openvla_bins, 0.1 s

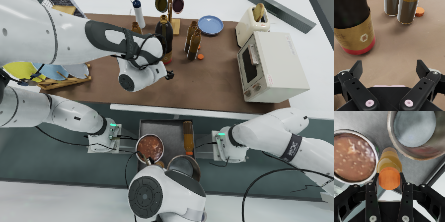R -45 277 557, 0 32 95, 51 82 -27, 41. L -5 -252 719, 42 -44 79, 84 51 -17, 88. Camera 702, 0 -32 -95

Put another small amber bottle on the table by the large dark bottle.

128 128 118 128 128 128 3 128 128 128 128 128 128 255
